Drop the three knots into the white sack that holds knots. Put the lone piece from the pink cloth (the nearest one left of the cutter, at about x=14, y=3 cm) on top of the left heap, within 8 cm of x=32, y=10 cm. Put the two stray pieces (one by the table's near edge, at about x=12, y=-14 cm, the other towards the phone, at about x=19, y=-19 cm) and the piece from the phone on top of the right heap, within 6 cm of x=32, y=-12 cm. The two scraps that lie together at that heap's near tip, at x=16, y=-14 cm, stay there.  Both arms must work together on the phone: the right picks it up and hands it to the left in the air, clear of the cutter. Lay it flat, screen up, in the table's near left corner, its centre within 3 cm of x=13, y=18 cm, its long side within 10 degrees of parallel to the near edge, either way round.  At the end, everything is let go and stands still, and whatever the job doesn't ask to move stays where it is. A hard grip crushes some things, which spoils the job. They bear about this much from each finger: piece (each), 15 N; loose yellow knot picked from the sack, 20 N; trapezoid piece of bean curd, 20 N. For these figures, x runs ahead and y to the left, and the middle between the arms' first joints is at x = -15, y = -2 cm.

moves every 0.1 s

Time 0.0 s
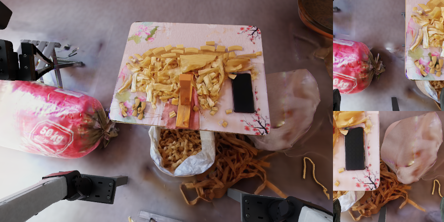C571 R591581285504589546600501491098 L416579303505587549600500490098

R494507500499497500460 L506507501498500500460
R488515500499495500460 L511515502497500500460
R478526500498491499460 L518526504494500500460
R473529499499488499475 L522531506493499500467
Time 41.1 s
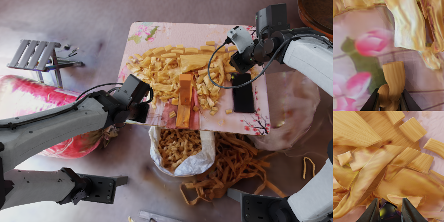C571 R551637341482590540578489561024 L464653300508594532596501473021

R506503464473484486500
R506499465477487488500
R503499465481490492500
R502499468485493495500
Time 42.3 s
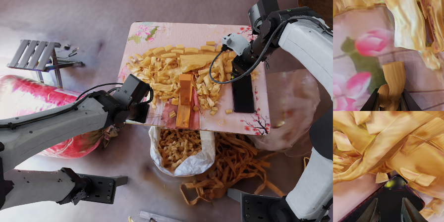C571 R553638333490598517568494573024 L464653300508594532596501473021

R499495497
R499495500
R499495501
R499495502
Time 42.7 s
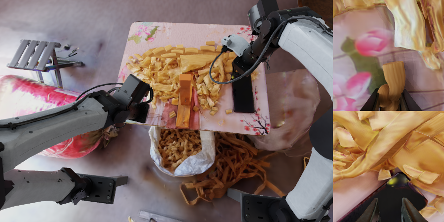C571 R553639332490598516568495574024 L464653300508594532596501473021

R499495502
R499495502
R499495502
R499496502
R499498502
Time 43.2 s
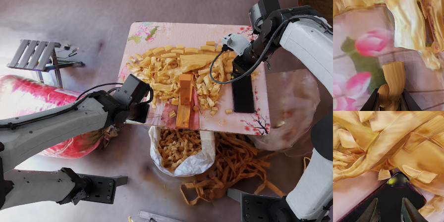C571 R552637332490598517568495574024 L464653300508594532596501473021

hold
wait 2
R499513500497499500500
R498522500495499499500
R498528499494499499500
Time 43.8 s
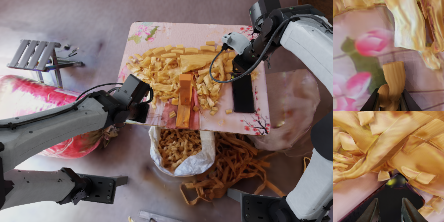C571 R552637333489598518568494573024 L464653300508594532596501473021

R498536498492499499500
R499541496491499498500
R499539497491499498500
R499534498492499499500
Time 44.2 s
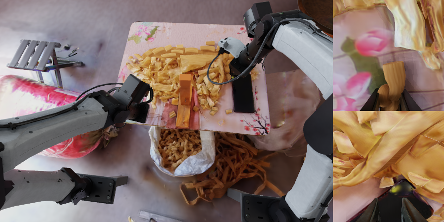C571 R551643333490599513567497574024 L464653300508594532596501473021

R500529498493500499500
R501526497494500499500
R501526496494500499500
R501528497493500499500
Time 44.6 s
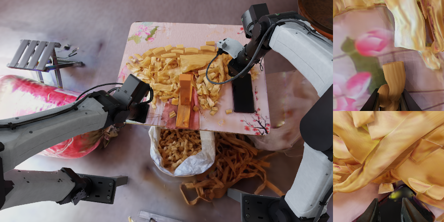C571 R551645334490599513567498574024 L464653300508594532596501473021

R500530497493500499500
R500529496493500499500
R501525493493500499500
R501522494494500499500
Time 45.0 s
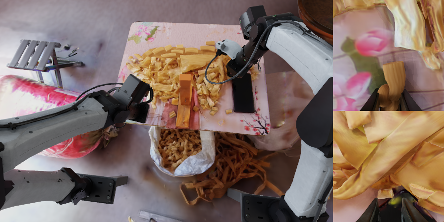C571 R551647334490599511567499574024 L464653300508594532596501473021

R501521494495499499500
R501521494494499499500
R501521494494500499500
R501519494495500499500
R501512495496500499500
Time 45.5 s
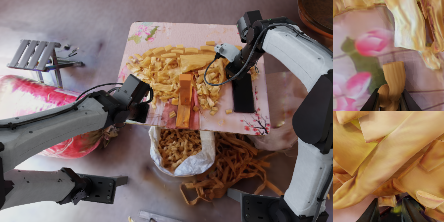C571 R551651334490599508567501574024 L464653300508594532596501473021

R501504497
R501501497
R501501497
R501501498
R501501498
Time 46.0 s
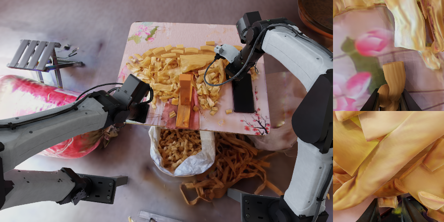C571 R551652333490599507567501574024 L464653300508594532596501473021

R501501498
hold
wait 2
R500501500500500500495
R500501500500500500495
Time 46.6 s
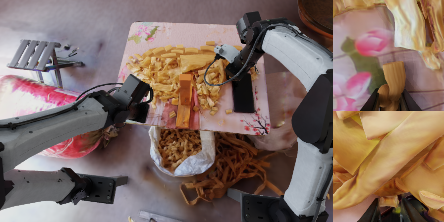C571 R551652333490599506567502574021 L464653300508594532596501473021

R500501499500500500495
R500501499500500500495
R500501500500500500495
hold
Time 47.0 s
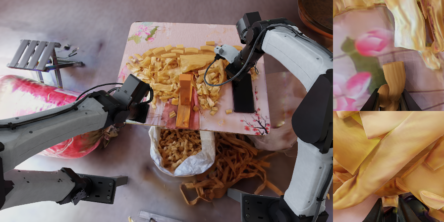C571 R551652333490599506567502574016 L464653300508594532596501473021

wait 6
R500489500502500500500 L501490499503500498500
R500477500504500500500 L502480497506501495500
R493464501507500501500 L505474486508505494500
R486451501509500502500 L510474475509510494500
R479440502511500503500 L513479467508513495500
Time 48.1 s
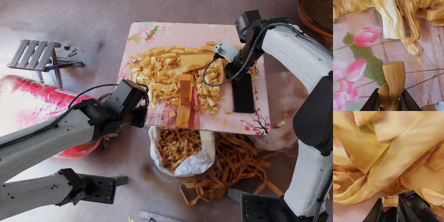C571 R549650332490599508567501575016 L466647296515591538595498469021

R484447503509500502500 L508489477505509498500
R479461504506501502500 L511496477503510500500
R473474504504502502500 L516501473502513501500
R468482503502502502500 L518503467502515502500
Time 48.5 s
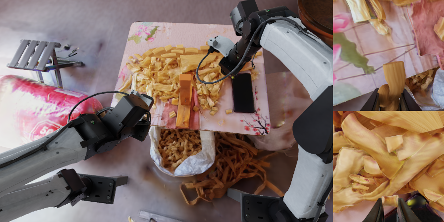C571 R541640333488598513566498575016 L471644285523589539589497454021

R474495501499501501500 L525501471503517501500
R486507502497502500500 L530500477504517500500
R496514501496503499500 L531501482503515500500
R501509502497503500500 L535502487504515500500
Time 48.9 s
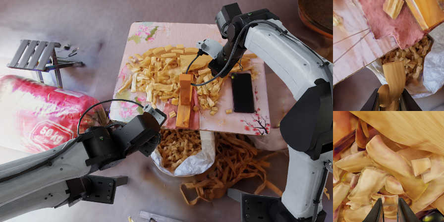C571 R534642332488599510565500576016 L478645276529589535580498440021

R502499504 L535500493504513499500
R502492505 L537495497504512497500
R501490506 L536491501505510496500
R501490506 L533491501504509496500
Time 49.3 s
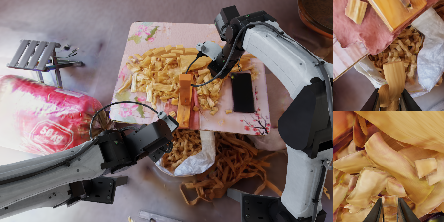C571 R534645331489599508566501575016 L486647272531589532571500430021

R501490506 L528493501504508496500
R501492505 L524494502503506497500
R502495502 L522494502503506497500
R502497501 L522494502502505497500
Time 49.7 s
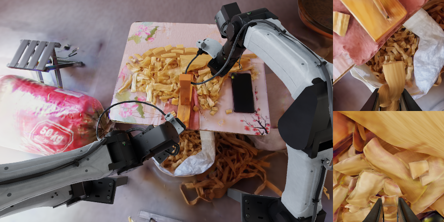C571 R534643333488599510566500575016 L490647271533589532568501427021

R502498500 L521494502502505496500
R501498501 L521494502502505496500
L520494501502505496500
R499498500 L518494501502504497500
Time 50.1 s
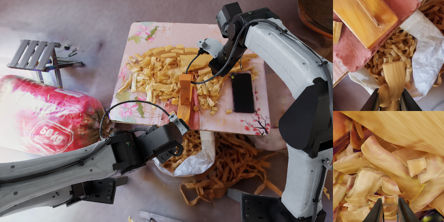C571 R534643333488599509567501575016 L493647271534589531565502424021

R499498500 L516494502501503497500
L514494502501503497500
L512494503501502497500
L511495502501502497500
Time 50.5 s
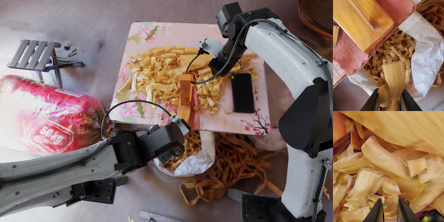C571 R534643333488599509567501575016 L494647271535588531565502424021

L511495502501502497500
L510495502501502497500
L508496501
L505498500
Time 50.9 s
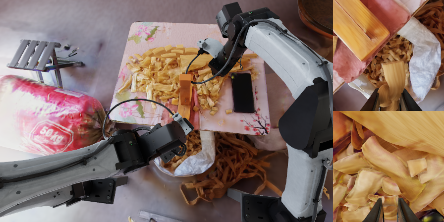C571 R534643333488599509567501575016 L496646272537587532564501423021

L502500500
hold
hold
hold
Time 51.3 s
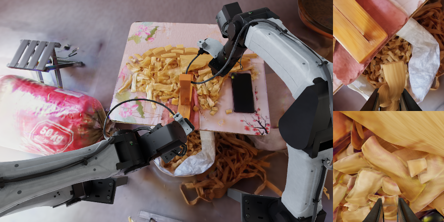C571 R534643333488599509567501575016 L497645272538587532563501422021

R500499500500500500517 L499500500500500500515
R500499500500500500517 L499500500500500500515
R500499500500500500511 L499500500500500500509
hold
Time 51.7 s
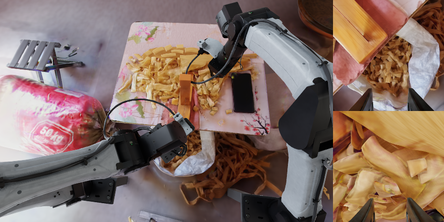C571 R534643333488599509567501575032 L497645272538587532563501422035

hold
hold
R500489500503499500500 L498496502501500498500
R500479499505498501500 L497491504503501496500
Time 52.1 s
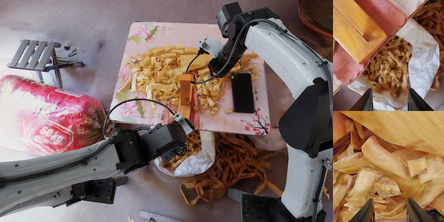C571 R534642333488599510567501575033 L497645272538587532563501422035

R503471492507492501500 L491489513506503492500
R506469484508486501500 L484488521510506489500
R509483477506480499500 L479493530512508487500
R511498475504476498500 L481495532514511486500
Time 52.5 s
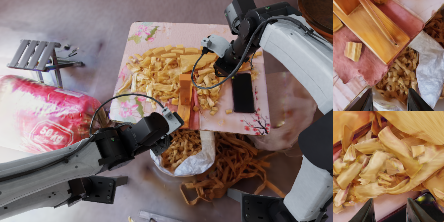C571 R536632327486598515557496582033 L491644279547580537561501421035

R512510475503473497500 L486495532514513485500
R512515475502472497500 L490492531515514484500
R511513476503471498500 L496489524513513485500
R510508477505471498500 L501487517512513486500
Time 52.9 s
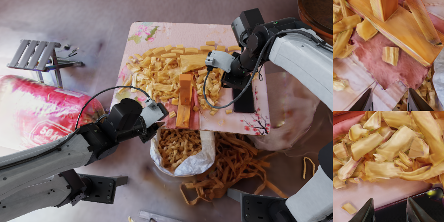C571 R540636318485598511535494594033 L484644289558570542556503417035

R510507477505471499500 L506489507508511490500
R510507476505471498500 L506493501505508494500
R510509476504471499500 L505498497502505497500
R510510476504473499500 L502501497501503498500
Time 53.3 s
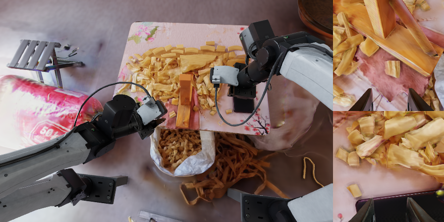C571 R544637309484598511510490599033 L486641291565564541550505414035

R507509482503478499500 L500503497
R506508485503481499500 L499504497
R504508487502483500500 L498504497
R505509486501485500500 L499502499
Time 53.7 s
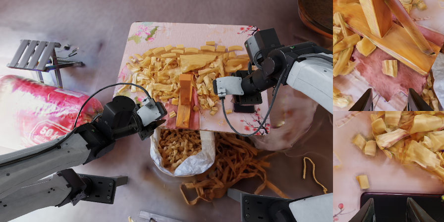C571 R545637305483598511493487599033 L486642290566563540549504413035

R505508487501487500500
R504508488501489500500
R504507488500490500500
R504507488500490500500
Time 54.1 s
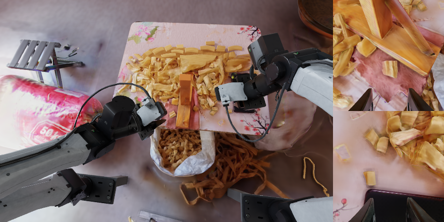C571 R547638302481598511482485597033 L486642290567563541549504413035

R504508488500491499500
R503508490499493499500
R502507493499495500500
R502507495499497500500
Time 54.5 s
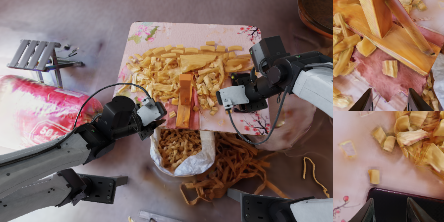C571 R547638301481598511477484596033 L486642290566563540549504413035

R502507495
R502507494
R502506494
R501505495
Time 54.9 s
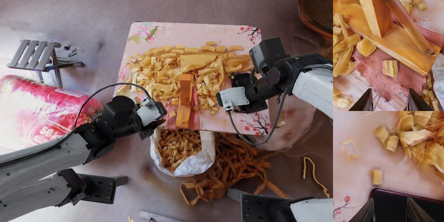C571 R548639300481598510475485596033 L486642290566563540549504413035

R501503497
hold
hold
hold
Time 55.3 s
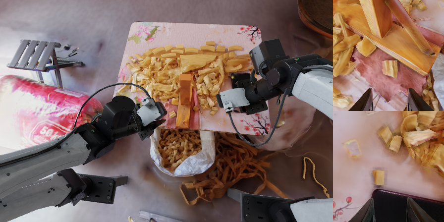C571 R548640300481598510475486596033 L486642290566563540549504413035

hold
R497511497496499499500 L506508504498502502500
R494520494493498498500 L511515507497504503500
R493525493491497498500 L514515510497505503500
R494530493490497497500 L518504513500505501500
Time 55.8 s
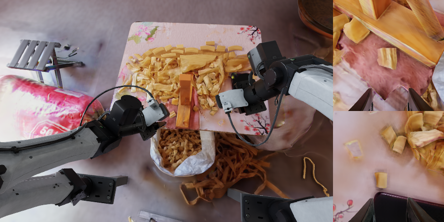C571 R548643299482598506475489596033 L486650290563570534547501412035

R494528494491497498500 L520495514502505499500
R495523496492498498500 L519495513502505498500
R495520497493498498500 L517497509501505499500
R495518497494498498500 L515498507501504499500
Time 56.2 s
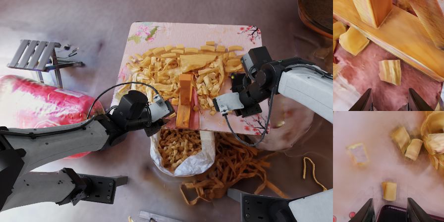C571 R547649297483599500474496596033 L489652293563571532545501411035

R495513499496498499500 L513495506502503499500
R496511501496499499500 L512496504501503499500
R498512501496499499500 L512498503501504500500
R499514501495500499500 L513500503500504500500
